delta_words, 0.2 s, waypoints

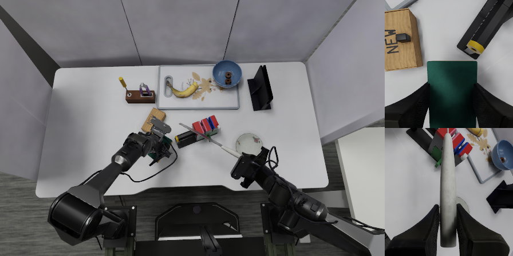R 181 813 146, -28 77 58, 45 -43 78, 19. L -122 900 215, 16 96 23, 83 0 -56, 51. Camera 998, 0 95 30, 100 0 0

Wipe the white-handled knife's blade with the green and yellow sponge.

R close 19 L right 43 up 37 near 15 tipaway 4 tipright 5 close 6
